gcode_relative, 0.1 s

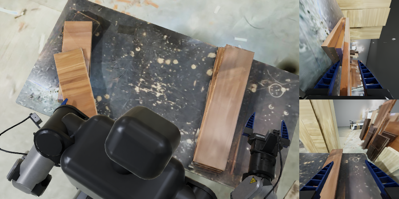R 437 -326 248, 93 25 -27, 25 -97 -1, 102. L 122 399 70, 99 14 -2, 2 0 100, 58. Camera -61 -119 1588, 24 15 -96, 52 -85 0

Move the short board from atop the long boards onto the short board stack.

T2 G91 G1 X-4.5 Y7.5 Z1.0 A0.0 B-0.2 C0.3 S59.1
